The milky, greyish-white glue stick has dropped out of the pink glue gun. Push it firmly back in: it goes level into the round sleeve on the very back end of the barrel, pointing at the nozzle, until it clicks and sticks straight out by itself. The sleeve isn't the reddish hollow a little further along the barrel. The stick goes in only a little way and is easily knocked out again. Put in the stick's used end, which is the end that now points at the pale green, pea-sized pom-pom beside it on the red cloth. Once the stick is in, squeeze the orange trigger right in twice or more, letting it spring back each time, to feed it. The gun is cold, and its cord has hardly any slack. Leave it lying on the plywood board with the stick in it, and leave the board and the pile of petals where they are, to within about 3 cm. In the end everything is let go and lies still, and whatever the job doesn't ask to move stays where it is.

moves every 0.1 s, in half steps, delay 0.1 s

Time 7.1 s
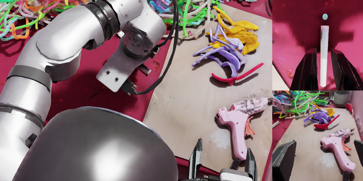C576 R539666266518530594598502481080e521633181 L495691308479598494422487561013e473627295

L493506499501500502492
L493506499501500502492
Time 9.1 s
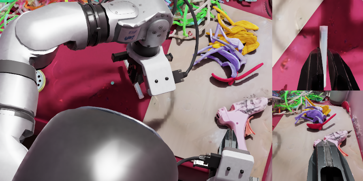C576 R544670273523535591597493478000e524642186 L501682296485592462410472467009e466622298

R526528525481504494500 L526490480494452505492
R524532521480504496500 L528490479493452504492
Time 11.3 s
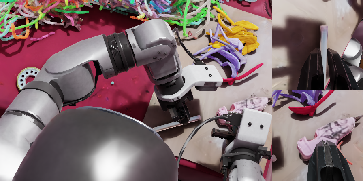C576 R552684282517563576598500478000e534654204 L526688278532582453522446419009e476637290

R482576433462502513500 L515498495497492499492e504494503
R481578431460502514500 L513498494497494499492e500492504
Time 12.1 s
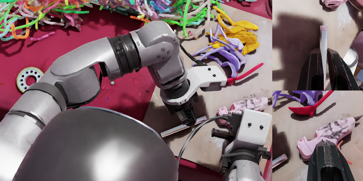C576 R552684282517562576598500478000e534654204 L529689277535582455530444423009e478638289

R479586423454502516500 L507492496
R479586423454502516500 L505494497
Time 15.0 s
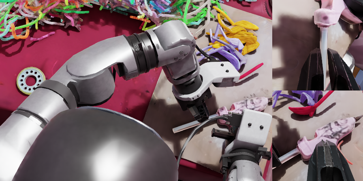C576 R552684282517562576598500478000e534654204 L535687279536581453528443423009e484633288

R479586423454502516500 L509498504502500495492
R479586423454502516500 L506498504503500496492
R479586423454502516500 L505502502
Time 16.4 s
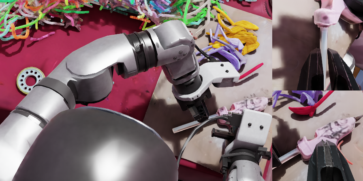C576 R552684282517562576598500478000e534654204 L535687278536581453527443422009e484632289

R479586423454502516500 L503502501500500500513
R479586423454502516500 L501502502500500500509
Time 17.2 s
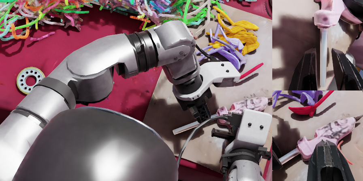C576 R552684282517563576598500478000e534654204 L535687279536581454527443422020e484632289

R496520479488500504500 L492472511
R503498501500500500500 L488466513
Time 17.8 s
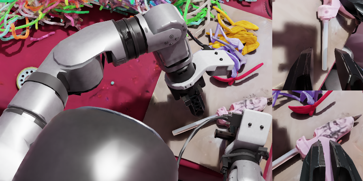C576 R552684281517564575598499478020e534654204 L530681283536581454528444422033e479629292

R505478488493500495527 L473458505
R509480496497500495514 L484468499e476482514
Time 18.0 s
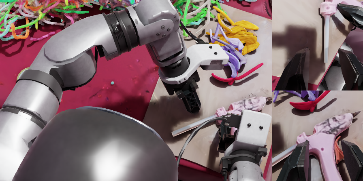C576 R551683279517567573598498479048e534654205 L527678285536582455528445422039e476628294

R507486496496500496505 L483474497e475484513
R507490496496500496500 L481480498
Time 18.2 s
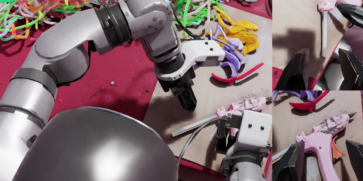C576 R551682279518568572598497479057e535654205 L526675285536581454528444422039e474627295

R509492496 L481482494
R507492496498500496500 L486486494
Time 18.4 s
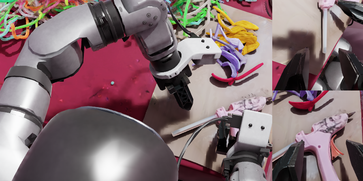C576 R552682278518569570598495480057e535655205 L524674286536582455528445421039e472626296

R508494494496500496500 L495490494
R509494491496498496500e521494498 L500494496
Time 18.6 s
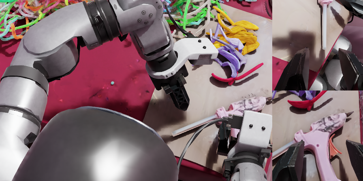C576 R552681277518569570598494480057e536654205 L522673285535582455527445421039e470626296

R510494493496498496500e521492496 L503494496
R507496496 L504496498
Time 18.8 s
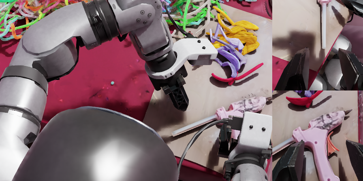C576 R553681276519571568598492481057e537654205 L522673285535582454527444421039e470626296

R505498497499500498500 L504496498
R508500494498500496500 L504496498
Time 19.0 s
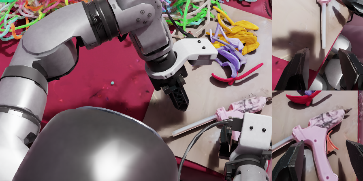C576 R553681276519571568598492482057e538653204 L522673285535582454527444421039e470626296

R510500493496500497500 L502496499
R507498496
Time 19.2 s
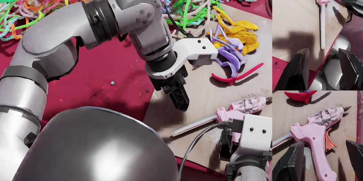C576 R553682275519572567598491482057e539653204 L522673285536581454527444422039e470626296

R506498499
R506496504e513494498
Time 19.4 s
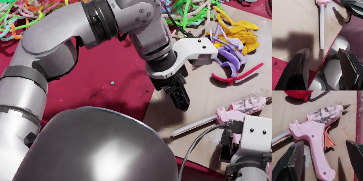C576 R553682274519573566598490482057e539653204 L522673285536581454527443422039e470626296

R506496504e513494498
R504496504
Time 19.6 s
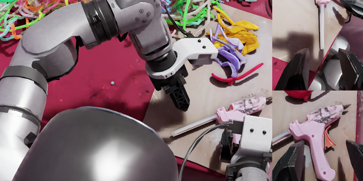C576 R553682274518573566598491482057e539653204 L522673285536581454527443422039e470626296

R512496501
R513496500499500494500
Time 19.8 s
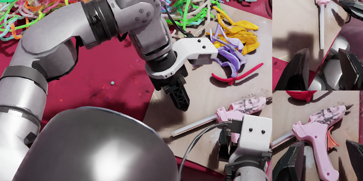C576 R552682274518573566598492482057e539653204 L522673285536581454527443422039e470626296

R513496500499500494500
R512496501
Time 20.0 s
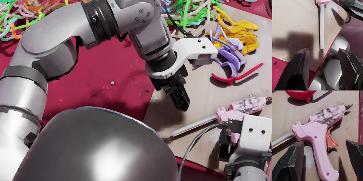C576 R552682274518573566598492482057e539653204 L522673285536581454527443422039e470626296

R512496501
R512496501
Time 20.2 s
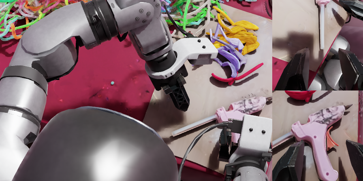C576 R552682274519573566598492481057e539653204 L522673285536581454527443422039e470626296

R510496502
R510496502
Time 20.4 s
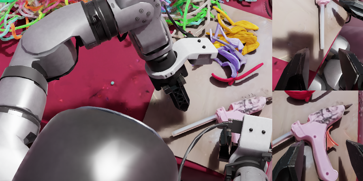C576 R553682274519573566598492481057e539653204 L522673285536581454527443422039e470626296

R510496502e481510507
R510496502
R512494501502504495500
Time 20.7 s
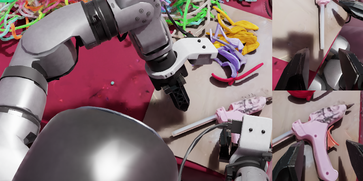C576 R553682274518573566598491483057e539653204 L522673285536581454527443422039e470626296

hold
R494500501
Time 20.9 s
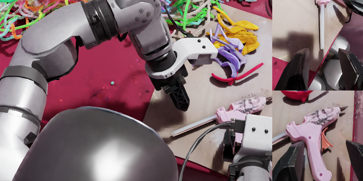C576 R555682274520573566598488483057e538653205 L522673285536581454527443422039e470626296

R494500501
hold
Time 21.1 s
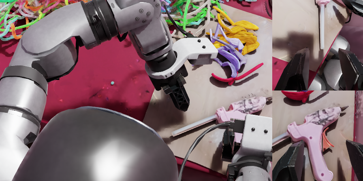C576 R554682274520572566598489482057e538654205 L522673285536581454527443422039e470626296

hold
hold
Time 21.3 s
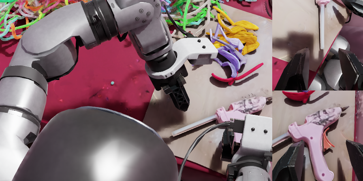C576 R554682274520572566598490482057e537654205 L522673285536581454527443422039e470626296

hold
hold
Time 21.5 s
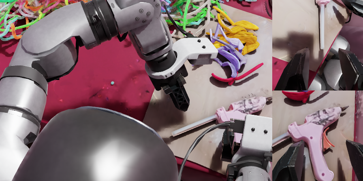C576 R554682274520572566598490482057e537654205 L522673285536581454527443422039e470626296

R499512498504502498500
R498522496505502497500
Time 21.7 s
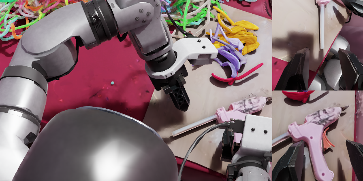C576 R554682274520572566598490482057e537654204 L522673285536581454527443422039e470626296

R500518500505502497500
R501514506505500497500
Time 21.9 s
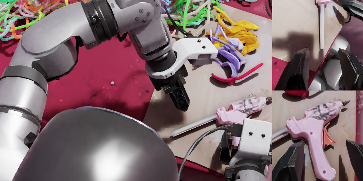C576 R554684273521572566598489481057e536653202 L522673285536581454527443422039e470626296

R500514504
R499520503504500498500
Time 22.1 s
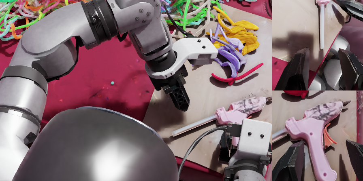C576 R554685274521571567597489480057e535653201 L522673285536581454527443422039e470626296

R501512502
R500510504
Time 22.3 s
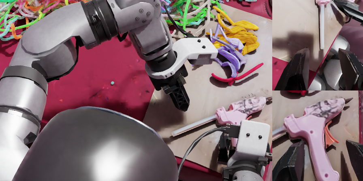C576 R554687273522570568597489480057e535652200 L522673285536581454527443422039e470626296

R500512504
R501516506
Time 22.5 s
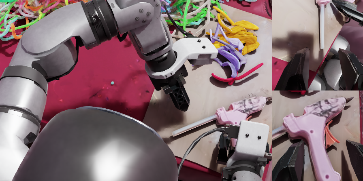C576 R554688274522570568597489480057e535652200 L522673285536581454527443422039e470626296

R503516505
R502510504499502498463
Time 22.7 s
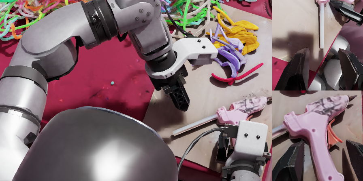C576 R554689274522570568597489480057e535652200 L522673285536581454527443422039e470626296

R502502504502502499463
R502498504501502497475
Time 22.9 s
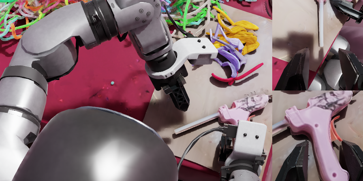C576 R554690274522570568597489480042e534652200 L522673285536581454527443422039e470626296

R501500502502500499483
R501500502500500500483
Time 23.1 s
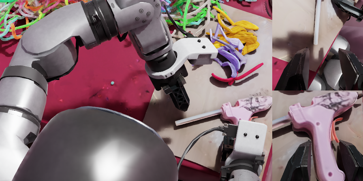C576 R554690274523570568597488480038e534652200 L522673285536581454527443422039e470626296

R501500502500500500483
hold
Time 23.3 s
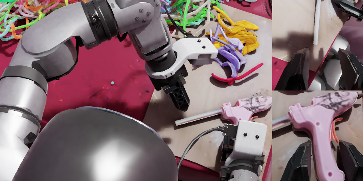C576 R554690274523570568597488480038e534652200 L522673285536581454527443422039e470626296

hold
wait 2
R500500500500500500521
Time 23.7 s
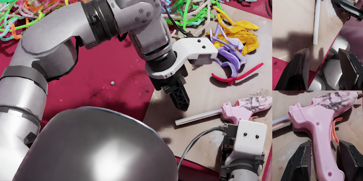C576 R554690274523570568597488480038e534652201 L522673285536581454527443422039e470626296

R500500500500500500521
R498500501500500500515
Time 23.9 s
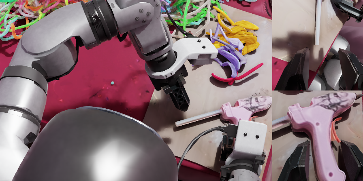C576 R554690274523570568597488479049e534652201 L522673285536581454527443422039e470626296

hold
hold
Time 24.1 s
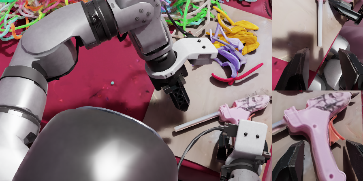C576 R554690274523570568597488479057e534652201 L522673285536581454527443422039e470626296

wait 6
R503500505
R504500512
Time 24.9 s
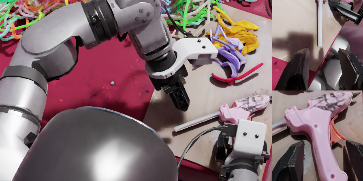C576 R554690274523570568597488480057e534653201 L522673285536581454527443422039e470626296

R505500511
R504502503500500500463
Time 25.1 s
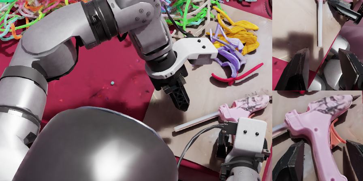C576 R554690276523570568597488480057e535653202 L522673285536581454527443422039e470626296

R504502500500500500463
R505498502502500499474
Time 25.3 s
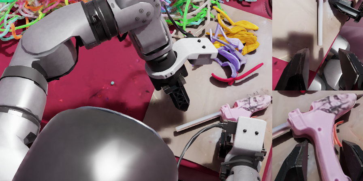C576 R554690276522570568597488480046e535653202 L522673285536581454527443422039e470626296

R505498502502500499475
R505498502502502499475
